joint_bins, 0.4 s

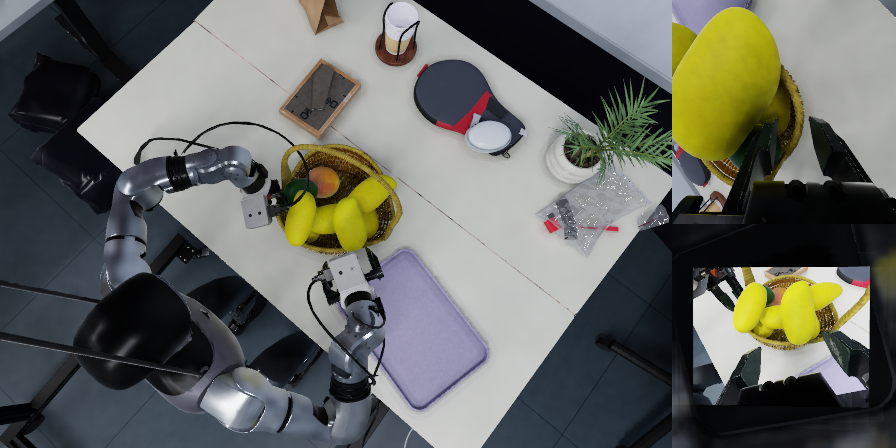R joints -33 -58 -2 -32 30 58 49, 299 -109 165, 51 66 -55, 84 -51 16, 77. L joints -68 57 -52 4 -5 -10 -75, 298 77 88, 4 -45 -89, -71 62 -34, 34. Camera 146 -216 1075, 20 18 -96, 65 -76 0

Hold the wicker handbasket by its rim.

97 136 149 112 126 175 98 240 129 125 122 133 130 123 135 107
